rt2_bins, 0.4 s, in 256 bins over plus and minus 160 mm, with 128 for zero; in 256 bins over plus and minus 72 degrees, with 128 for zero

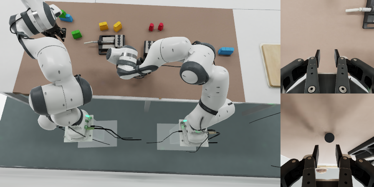R 333 -73 40, 7 -69 -72, 99 11 -1, 34. L 417 475 244, 0 0 -100, 8 -100 0, 35. Camera -206 -27 1177, 31 0 -95, 4 -100 1

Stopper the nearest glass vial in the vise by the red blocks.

0 128 128 121 128 128 128 157 128 128 128 128 128 128 155
